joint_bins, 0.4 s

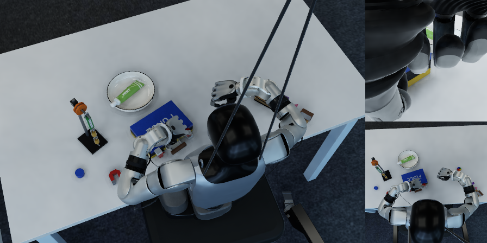R joints -28 -49 23 4 -27 -44 42, 281 -96 106, -36 24 -90, 46 89 6, 0, tips -42 85 123, -38 98 122, -32 75 77, -47 78 73, -57 80 60. L joints -7 43 -17 -29 49 -39 -50, 217 81 77, -3 6 -100, 39 -92 -7, 76, tips 6 54 136, 3 146 128, 14 82 77, 29 84 75, 42 84 66. Camera -418 243 1305, 49 -14 -86, -28 -96 0

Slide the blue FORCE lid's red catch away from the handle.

131 157 141 91 109 174 142 0 128 128 128 128 128 128 128 128 128 128 128 128 128 128 128 160 136 146 92 156 129 133 125 132 140 126 134 111 131 128 128 128 128 128 128 128 128 128
